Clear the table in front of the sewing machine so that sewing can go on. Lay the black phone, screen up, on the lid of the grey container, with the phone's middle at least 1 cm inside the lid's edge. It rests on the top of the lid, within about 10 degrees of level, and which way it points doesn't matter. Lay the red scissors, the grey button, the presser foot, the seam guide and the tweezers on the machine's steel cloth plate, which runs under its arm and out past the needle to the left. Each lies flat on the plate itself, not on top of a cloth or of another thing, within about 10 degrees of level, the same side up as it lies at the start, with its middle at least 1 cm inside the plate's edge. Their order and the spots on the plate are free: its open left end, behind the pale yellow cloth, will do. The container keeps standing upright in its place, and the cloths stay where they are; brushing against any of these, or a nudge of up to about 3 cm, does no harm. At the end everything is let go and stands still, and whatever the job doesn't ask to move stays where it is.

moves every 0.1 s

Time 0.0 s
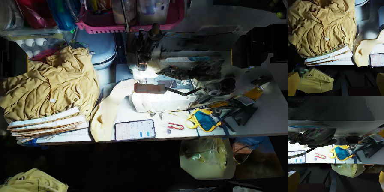C561 R565565314498587549600499507094 L429565303499589546600499504094

L507496499
L513492497502501500500
L526501495504501500488
L536511492507501500488
L546526487508501500483
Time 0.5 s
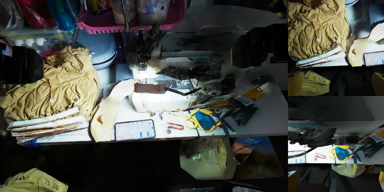C561 R565565314498587549600499507094 L440569302502587549600498498080

L548536484508499500488
L548542484507498500482
L545545485507496500487
L542545488508494499482
L540545489508493499488
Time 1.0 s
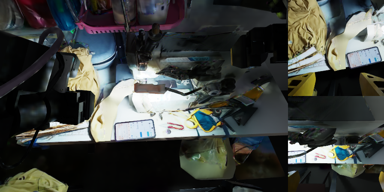C561 R565565314498587549600499507094 L463586297508583556599498489053

L539545490508493500483
L540544491509493500488
L540544493510493500494
L540546495510493500500
L540546497510493500500
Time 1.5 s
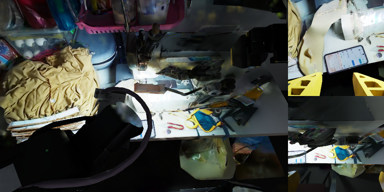C561 R565565314498587549600499507094 L488609292512576564599497485036

L540545498510494500500
L541544500510495501500
L542544502510495501500
L543544504510496501500
L544543506510497501500
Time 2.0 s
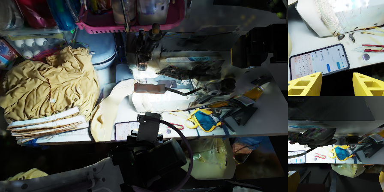C561 R565565314498587549600499507094 L509632290512570570599499484036

L548539511511498500500
L553536515511498498500
L543532518510499498500
L533530519508499499500
L519521519506499501500
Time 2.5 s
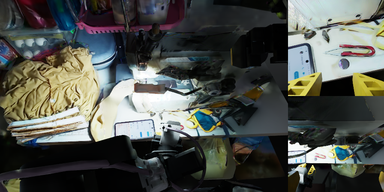C561 R565565314498587549600499507094 L527650295514564576599497484036

L513515518505499502500
L507504514505499501500
L503498512504499501500
L502495509504499501500
L502495508504499501500
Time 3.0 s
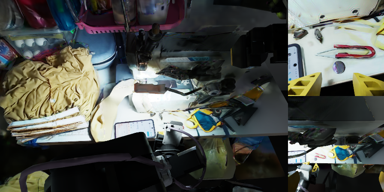C561 R565565314498587549600499507094 L529654297514563576599498483036

L502495508504499501500
L502495508504499501500
L501496506503499501500
L500498504
L500499502
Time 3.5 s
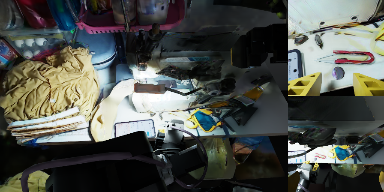C561 R565565314498587549600499507094 L530653298513561578599499484036

hold
hold
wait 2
L502512504
L504524508499500501500
L502527508
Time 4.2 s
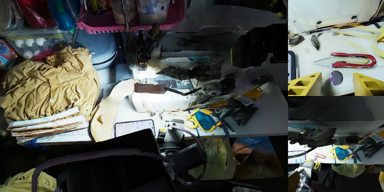C561 R565565314498587549600499507094 L531657301512560579599500485036

L500522506
L503511504499501499500
L505507503
L503506501
L501506499
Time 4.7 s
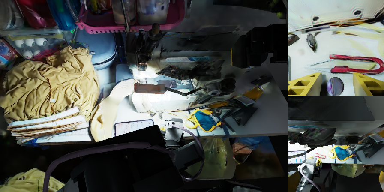C561 R565565314498587549600499507094 L532660303512559580599499486036

L500506497
L500506497
L500506497
L500506497
L500505497
L500505497
L500505497
L500505497
L499505497
L500505497
L499505497
L499504498
L499504498
L499504498
L499504497
L498502496
L497499495
L497500495
L497501496
L497501496
L497501496
L497501496
L497501496
L497501496
L497501496
L497501496
L497501496
L497501496
L497501496
L497501496
L497501496
L497501496
L501490498499501498500
L505479499500501495500
L505480499500501495500
L504480499501500496500
L499490498501499499500
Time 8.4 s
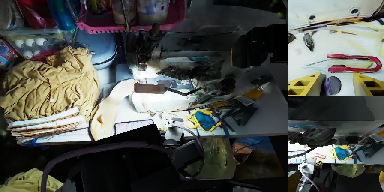C561 R565565314498587549600499507094 L532660303514561578599498484036

L494499497501499502500
L494499498
L494500498
L494501498
L494501498
L494502498
L494501498
L494501498
L494501498
L494501498
L495501498
L494502498
L494501499
L494502499
L496501500
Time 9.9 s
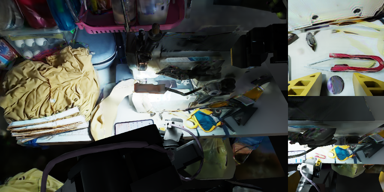C561 R565565314498587549600499507094 L531660303513561578599499484036

L497501500
L498501500
hold
hold
hold
L500501499500500500477
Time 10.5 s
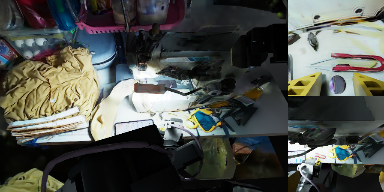C561 R565565314498587549600499507094 L531660303512560579599499485030

L500501499500500500477
L501501499499501500489
L501501500499501500495
L502501499499501500495
L502501499499501500495
L505494500500501498505
L508486502501501496500
L510478503502501494500
L513469504502501492500
L510466500502501494500
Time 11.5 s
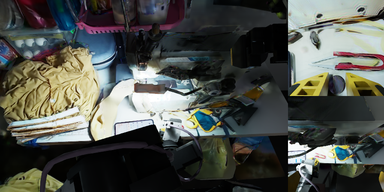C561 R565565314498587549600499507094 L530660302512561578599500485019

L508462499502500495500
L510463502504499494500
L515463505506499491500
L517465507506499490500
L516465508506499491500
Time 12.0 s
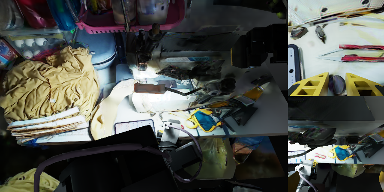C561 R565565314498587549600499507094 L528660300511565576599503484019

L517464508507499490500
L517463509507498490500
L515467508506498492500
L511476506505498494500
L507486505504499496500
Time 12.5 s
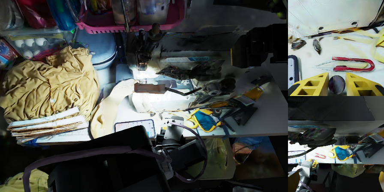C561 R565565314498587549600499507094 L531653301514561578599497484019

L505493503502499498500
L503496502
L503497502
L501499501
L500500500
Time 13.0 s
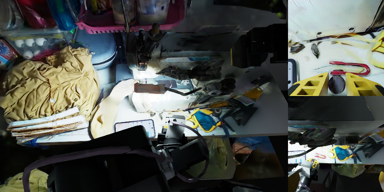C561 R565565314498587549600499507094 L532651302514559580599496485019

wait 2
L495491494500502502500
L491483487501503504500
L473477484502507504500
L455480483502511504500
L436488488502516505500
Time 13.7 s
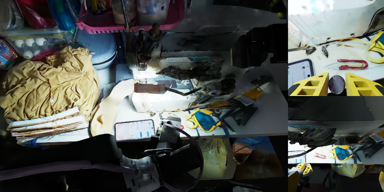C561 R565565314498587549600499507094 L524640297522555581597493478019

L428493493502521507500
L422498499502524510500
L425499499501528512500
L434496505501533511500
L445490509502537508500
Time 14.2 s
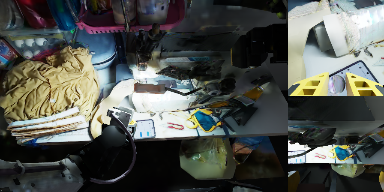C561 R565565314498587549600499507094 L488632304533551579593496463019

L460484517503541505500
L472482519502545504500
L485477529504548500500
L492465541509548495500
L495472549510546494500
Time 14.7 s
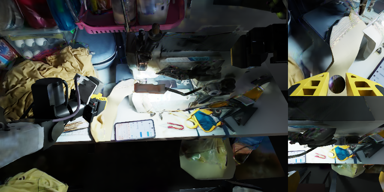C561 R565565314498587549600499507094 L468624322556556560575496434019

L495480552510543493500
L498489558512540492500
L499495562513537491500
L509502554513530492500
L516507546513524492500
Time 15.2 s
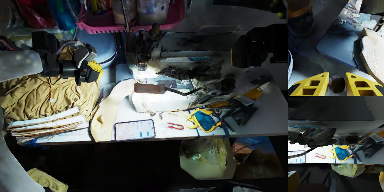C561 R565565314498587549600499507094 L465621348578551535543495410019

L522509528509516493500
L525512515506511493500
L521512503502508494500
L513511499499506494500
L505510498498504494500
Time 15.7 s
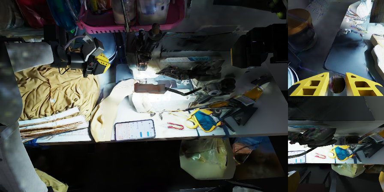C561 R565565314498587549600499507094 L470621355582548532534503406019

L504511497497503494500
L504512496497503494500
L504512496497503494500
L503510496498503495500
L502505498499502497500
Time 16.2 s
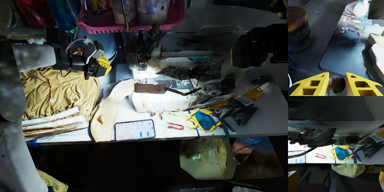C561 R565565314498587549600499507094 L471624354585545528532498405019

hold
hold
hold
hold
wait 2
L506500504
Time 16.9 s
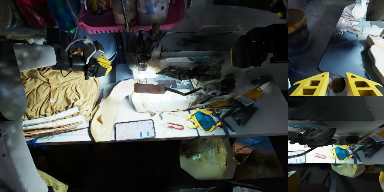C561 R565565314498587549600499507094 L471624354585544528531499405019

L513500508
L518500511
L522500510
L522505507497498500500
L521508506496497500500
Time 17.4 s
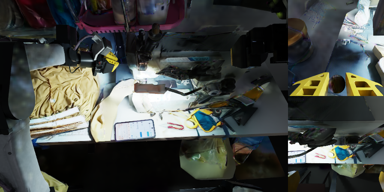C561 R565565314498587549600499507094 L479623359586542528529504405019

L521512502495497501500
L521516500493497501500
L516521498493497501500
L511525496493497501500
L505526495493497501500
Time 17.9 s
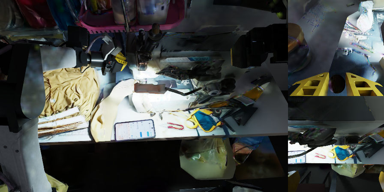C561 R565565314498587549600499507094 L486625361586541529529504405019

L503524494493497501500
L502520494493497501500
L501517493494498502500
L501514493495498502500
L501513493495498502500
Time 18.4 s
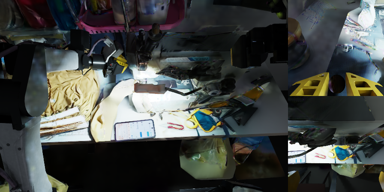C561 R565565314498587549600499507094 L487628361586542529530503405019

L501513493495498501500
L501512493495498501500
L501512493495498501500
L501509495496499501500
L500505498
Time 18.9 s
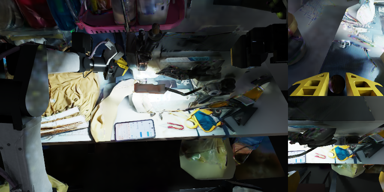C561 R565565314498587549600499507094 L487631360586543528531500405019

L499502499
hold
hold
L500501499499500500514
L500501499499500500508
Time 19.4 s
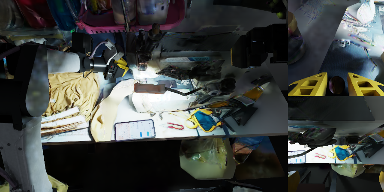C561 R565565314498587549600499507094 L487631359585544528532499405026

hold
hold
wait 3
L500482502504500500500
L500464505508500500500
L499457505510500500500
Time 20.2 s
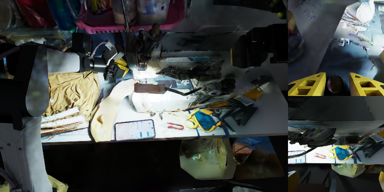C561 R565565314498587549600499507094 L487631359585544528532498405027

L498449507513500500500
L489450503512499500500
L480458499510498500500
L473466482505494501500
L467469469502490501500
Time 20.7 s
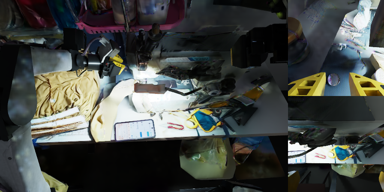C561 R565565314498587549600499507094 L482624354584544531535500406027

L472470453501483502500
L479470445501478503500
L486479437497473503500
L489489438495470503500
L494504444494467503500
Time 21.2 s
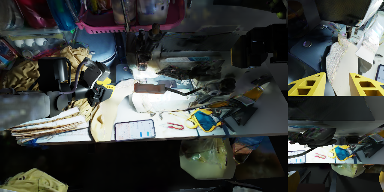C561 R565565314498587549600499507094 L477619329572548549556500417027

L496513450494464504500
L498523462494462504500
L497528473494459504500
L501532485494457504500
L504533492495455503500
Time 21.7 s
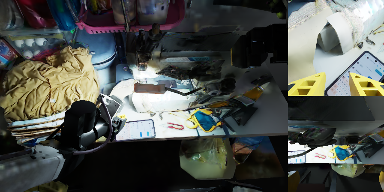C561 R565565314498587549600499507094 L486634307546561565583498444027

L513530502496453502500
L519526506497452502500
L536508519502452499500
L551493528508452495500
L561485531511455492500
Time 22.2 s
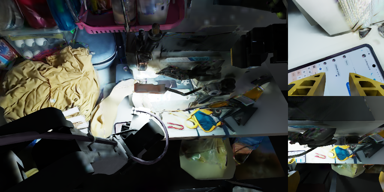C561 R565565314498587549600499507094 L500650303508575565598507480027

L566483530513457490500
L559487532514464489500
L552492533515470487500
L530497531513479489500
L516500527511486492500
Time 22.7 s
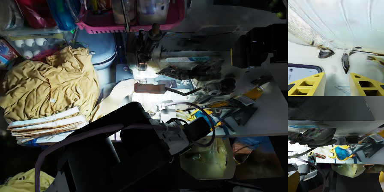C561 R565565314498587549600499507094 L522654312483572568598504521027

L506496519508492495500
L504491514507495497500
L503487513506496498500
L504486513506497498500
L503487513506497498500
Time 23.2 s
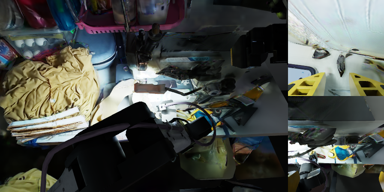C561 R565565314498587549600499507094 L523655313482571568597502524027

L502488512506498499500
L501490511505498499500
L501493507504499499500
L502495504
L501497502
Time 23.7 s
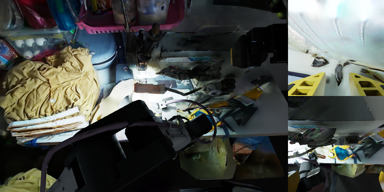C561 R565565314498587549600499507094 L523653316481568571596500526027

L501498501
L502499500
hold
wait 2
L499509502499500501500
L498519505
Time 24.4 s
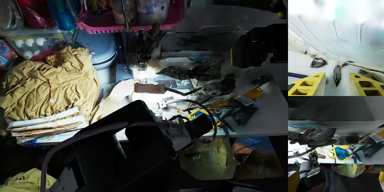C561 R565565314498587549600499507094 L524653317482567572596498526027

L496524506
L493526505498500503500
L494519503498501503500
L497513502
L498509501
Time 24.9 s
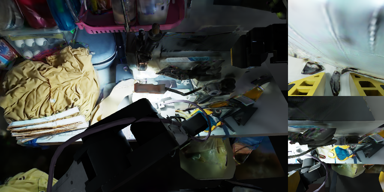C561 R565565314498587549600499507094 L523658319481567572596498527027

L498508499
L498507499
L498507499
L498507499
L498507499
L498506499
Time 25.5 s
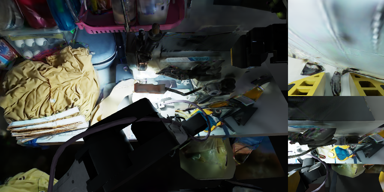C561 R565565314498587549600499507094 L523659320481567572596499526027

L499504498
L499504498
L499504498
L499504498
L499503498
L499503498
L499503498
L499503498
L499503498
L499503498
L499503498
L499503498499500500481
L499503498499500500481
L498500499500500500492
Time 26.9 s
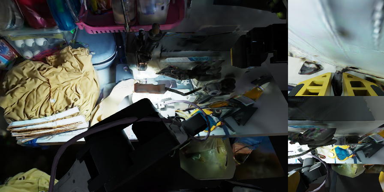C561 R565565314498587549600499507094 L523660319481567572597499526012

L498500499
L498500499
L498500499
L501493498501500498504
L504485497502500496500
L507476498503500495500
L511468500503500493500
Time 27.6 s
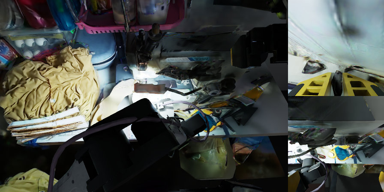C561 R565565314498587549600499507094 L522660319481568571596499526012

L510464499503500494500
L509461498503500496500
L509463500504500496500
L512467502506500494500
L513470503506500494500
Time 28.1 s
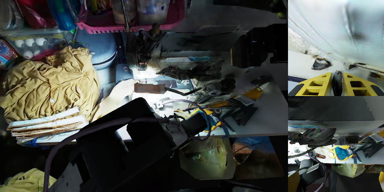C561 R565565314498587549600499507094 L521657317480569569596501527012

L512472503506500495500
L512471504506500495500
L512471504506500495500
L511474505506500495500
L507482505505500497500
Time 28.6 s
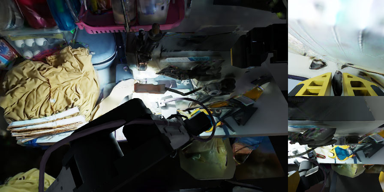C561 R565565314498587549600499507094 L523653317483568571596497526012

L503491504503499499500
L501497503
L502498502
L503499502
L503499501500500499490
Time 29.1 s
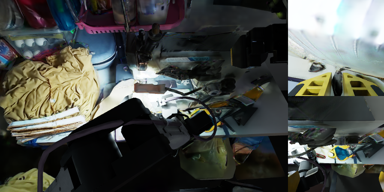C561 R565565314498587549600499507094 L524650318483566573596495527012

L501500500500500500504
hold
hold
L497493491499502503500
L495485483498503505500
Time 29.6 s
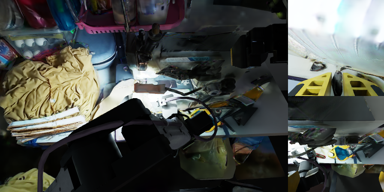C561 R565565314498587549600499507094 L524650317482567572596498526012

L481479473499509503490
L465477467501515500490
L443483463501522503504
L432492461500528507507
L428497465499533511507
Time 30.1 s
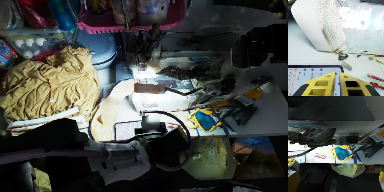C561 R565565314498587549600499507094 L508638303503561579599489505004

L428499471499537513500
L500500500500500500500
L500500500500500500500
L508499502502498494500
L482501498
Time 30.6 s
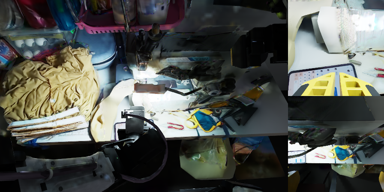C561 R565565314498587549600499507094 L501634301512558580599487494004

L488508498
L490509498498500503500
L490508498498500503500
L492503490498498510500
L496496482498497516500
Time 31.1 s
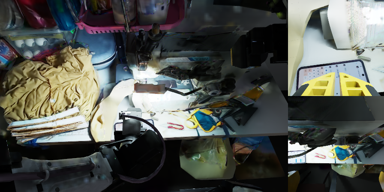C561 R565565314498587549600499507094 L496637299505563578600498496004

L511493489499489510508
L528490503502481498508
L533503515501471493511
L531516516499466493508
L533520519500463490500
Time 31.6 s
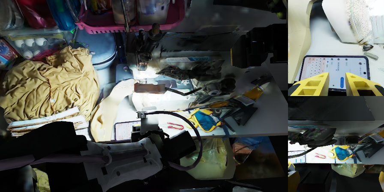C561 R565565314498587549600499507094 L504638300476567570597513521018

L536520520502462487500
L535521521503461487500
L533525520503460487500
L524532520503464487500
L517537518503468488500
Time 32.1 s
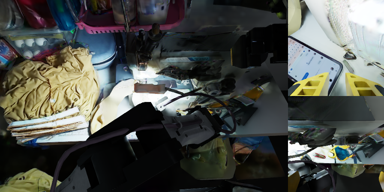C561 R565565314498587549600499507094 L517645309452569554579506561018

L504536513501477492500
L497534510501485494500
L494524504500492497500
L497517501499495498500
L498513498498497500500
